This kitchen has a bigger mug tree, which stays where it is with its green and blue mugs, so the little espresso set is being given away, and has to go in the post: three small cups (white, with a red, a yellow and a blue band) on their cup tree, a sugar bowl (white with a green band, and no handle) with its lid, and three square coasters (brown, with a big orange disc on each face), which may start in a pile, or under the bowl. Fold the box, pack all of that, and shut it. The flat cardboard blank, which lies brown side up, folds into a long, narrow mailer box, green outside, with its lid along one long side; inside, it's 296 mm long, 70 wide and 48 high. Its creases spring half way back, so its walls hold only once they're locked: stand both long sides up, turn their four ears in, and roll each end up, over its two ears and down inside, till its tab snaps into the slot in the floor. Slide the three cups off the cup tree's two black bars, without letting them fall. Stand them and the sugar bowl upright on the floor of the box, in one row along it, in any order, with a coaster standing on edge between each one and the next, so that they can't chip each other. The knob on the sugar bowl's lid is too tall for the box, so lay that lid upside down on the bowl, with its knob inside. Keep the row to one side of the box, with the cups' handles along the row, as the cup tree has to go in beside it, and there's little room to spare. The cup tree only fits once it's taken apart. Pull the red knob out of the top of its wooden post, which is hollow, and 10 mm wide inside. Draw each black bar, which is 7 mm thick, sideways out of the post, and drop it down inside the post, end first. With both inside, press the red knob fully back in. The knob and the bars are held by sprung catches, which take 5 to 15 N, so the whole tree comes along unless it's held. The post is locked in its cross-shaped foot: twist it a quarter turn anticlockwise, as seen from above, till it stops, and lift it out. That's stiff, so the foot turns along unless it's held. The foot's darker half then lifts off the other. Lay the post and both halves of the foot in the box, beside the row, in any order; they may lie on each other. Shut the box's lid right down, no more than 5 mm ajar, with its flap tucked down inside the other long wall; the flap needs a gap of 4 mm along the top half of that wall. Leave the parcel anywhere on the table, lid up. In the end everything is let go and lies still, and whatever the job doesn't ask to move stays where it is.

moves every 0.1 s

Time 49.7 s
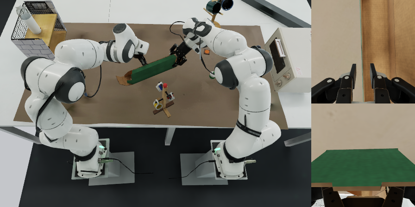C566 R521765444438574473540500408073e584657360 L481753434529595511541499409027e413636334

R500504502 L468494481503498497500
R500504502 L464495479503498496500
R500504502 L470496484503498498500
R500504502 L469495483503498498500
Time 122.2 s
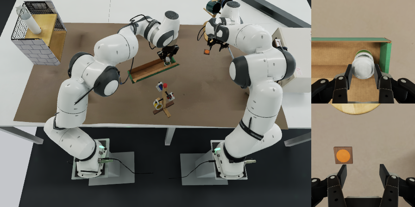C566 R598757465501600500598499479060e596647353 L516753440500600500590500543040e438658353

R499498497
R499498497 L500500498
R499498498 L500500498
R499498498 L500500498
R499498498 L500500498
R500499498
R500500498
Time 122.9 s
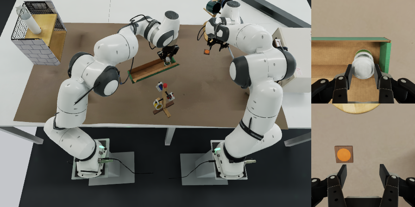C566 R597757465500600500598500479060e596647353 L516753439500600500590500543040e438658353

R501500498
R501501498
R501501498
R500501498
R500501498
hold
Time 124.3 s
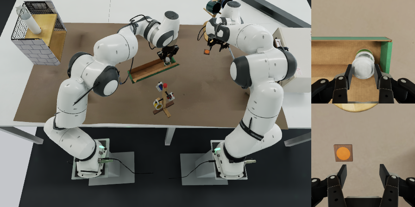C566 R598757464500600500598500479060e596647353 L516753439500600500590500543040e437658353

R491505509 L500505500
R481509517500502500500 L500510500
R473513524500503500500 L500514500
R470516531500504500500 L501516502
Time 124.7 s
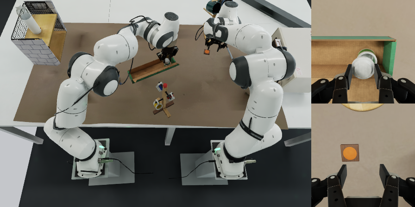C566 R593757465499600500598501478060e595648353 L515754438499600499590502543040e437658353

R477516530500503499500 L502513504
R485514525 L503513505
R492511518 L504513505
R495513513 L505513506
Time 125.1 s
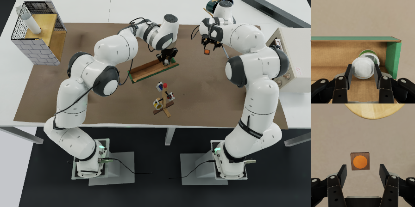C566 R589760469500600501597500477060e594651357 L515757438499600499590502543040e437658353

R496517511 L505514506
R496515510 L505512507
R496518511 L505509507
R496518511 L506507507
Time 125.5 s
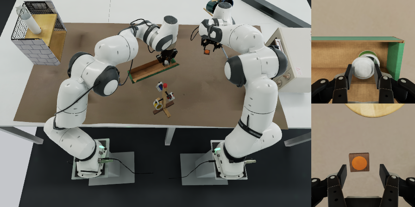C566 R589762469501600500597499477060e593652358 L514759437499600498590502543040e437658353

R495518512 L506506507
R495517512 L506506507
R495516512 L506506507
R495515512 L505506506
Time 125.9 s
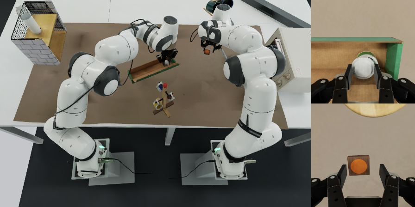C566 R589766469501600499597498477060e593653359 L515759438500600499590501543040e437658353

R494515511 L504504505
R494513511 L503505504
R494511511 L502503503
R495509511 L501504502
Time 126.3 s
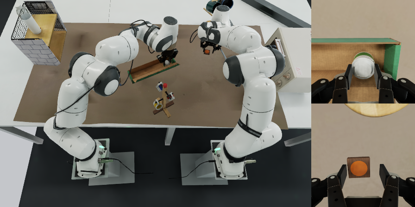C566 R589768469502600499597498477060e592654360 L516760439500600500590500543040e438659354

R495508511 L501505502
R495507510 L501505502
R497505509 L501505502
R499503506500500501460 L501505502
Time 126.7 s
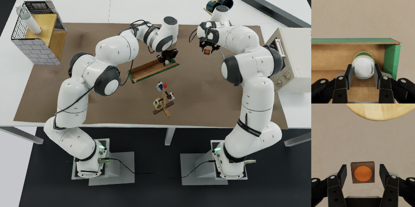C566 R588769471500600500597500476060e592656361 L516760439500600500590500543040e438659354

R501500503500500500460 L501505502
R500500500 L500500500
R500500500500500500516
R500501499500500500520
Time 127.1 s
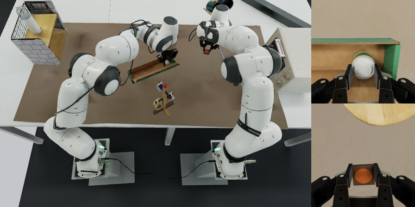C566 R588769473500600501597500476043e592657362 L516760439500600500590500543040e438659354

R500500499500500500520
R500500499500500500514
hold
R500499498
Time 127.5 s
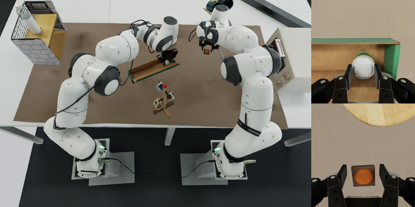C566 R588769473500600501597500476060e592657362 L516760439500600500590500543040e438659354

R500498498
R500498498
R500497498 L500499500
R500496498 L500497500
R500495497499499500500 L500497500
R501495496499498500500 L501497501
R501496495499497500500 L501497501
R502496494498495500500 L502497501
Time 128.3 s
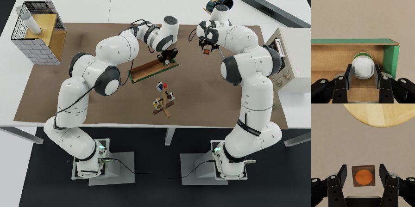C566 R587769473500600501597500476060e592657362 L516760439500600500590500543040e438659354

R502496493498495500500 L501497500
R502496493498496500500 L501497500
R502496494498496500500 L500497500
R502496494498496500500 L500497499
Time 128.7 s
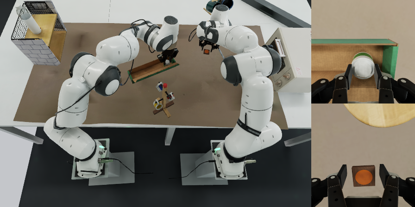C566 R587769473500600501597500476060e592657362 L516760439500600500590500543040e438660354

R502496494498496500500 L500497499
R502496494498496500500 L500497499
R502496494498497500460 L500498500
R502496495499498500460 L499499500
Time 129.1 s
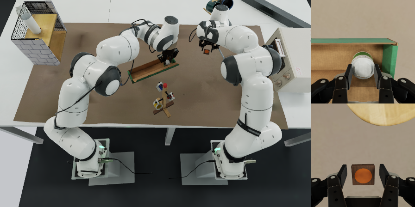C566 R588769472500600500598500479052e592657362 L517760439500600500590500543040e438660354

R501496496500499500460 L499500500
R501497497500500500460 L499501500
R501493497500500500461
R501490497500500500461
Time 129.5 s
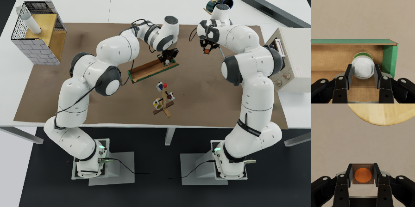C566 R588767472500600500598500479039e592656362 L516760439500600500590500543040e438660354

R501485497500500500461
R501483498
R501484498
R501487499
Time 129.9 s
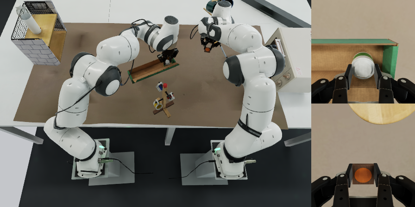C566 R587762472499600500598501479039e593654360 L516760439500600500590500543040e438660354

R502490500
R502492500
R502493501
R502492501
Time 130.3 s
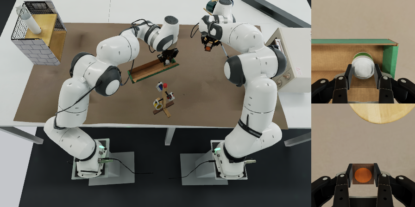C566 R587759471498600499598501480039e593653359 L516760439500600500590500543040e438660354

R502494501
R502497502
R502499502
R502501502 L500500499500500499514
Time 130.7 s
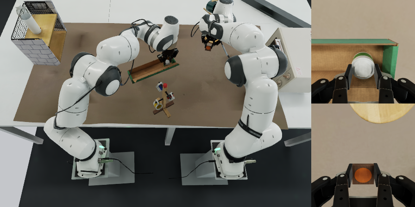C566 R587758471498600500598502480039e594652358 L516760439500600500590500543040e438660354

R502501502 L500500499500500499513
R502501502 L500500499500500499513
R501501502 L500500499500500499506
R501501502
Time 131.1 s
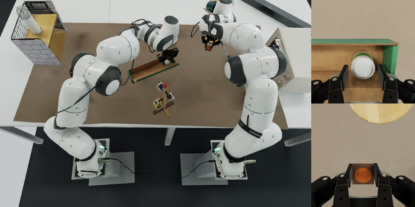C566 R588758471499600500598501480039e594652358 L516760439500600500590500543053e438660354

R500501502
R500501502
R500501502
R500501502
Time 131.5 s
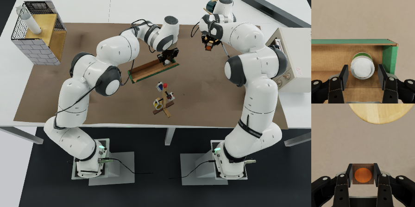C566 R588758471499600500598501480039e594652358 L517760439500600500590500543053e438660354

R500501502
R500502502
R500502502
R500502501 L500498499
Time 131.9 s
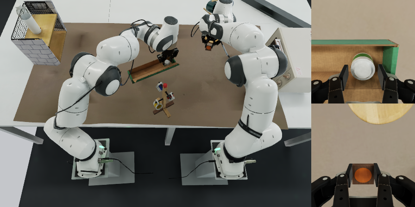C566 R588758471499600500598501480039e594653358 L516760440500600500590500543053e438660354

R500502501 L500498498
R500502501 L500499498
L500499498
hold
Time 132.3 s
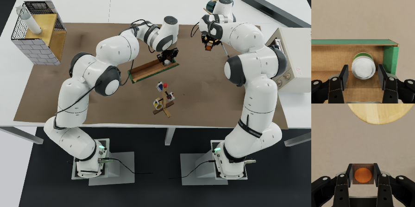C566 R588758472500600500598500479039e593653359 L516760439500600500590500543053e438659354

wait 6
L501493500
L501485500
L498482501500504499500
L495480501500507498500
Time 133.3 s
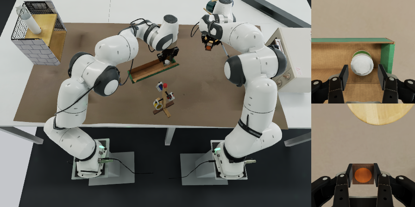C566 R588758472500600500598500479039e593653359 L517757439502600501591498542053e437658353

L488486500500514495486
L483493499499519492486
L479498498500522490478
L477501498501524489490
